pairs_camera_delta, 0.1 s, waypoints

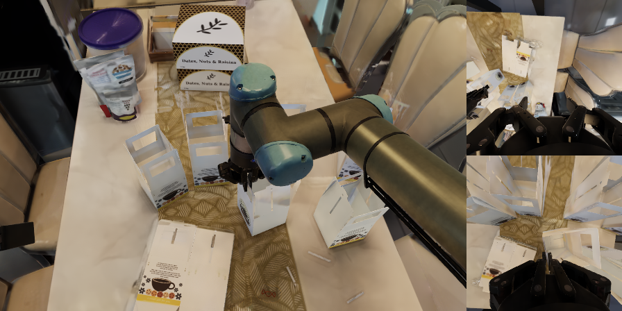R 32 65 819, 1 58 81, 98 -17 12, 7. L -327 112 494, -6 12 99, -99 13 -8, 88. Camera 902, 0 -59 -81

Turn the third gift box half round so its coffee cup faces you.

R: position x=+22 y=-18 z=+13 rotation rx=+0.1 ry=+13.0 rz=+18.1 grip=+1
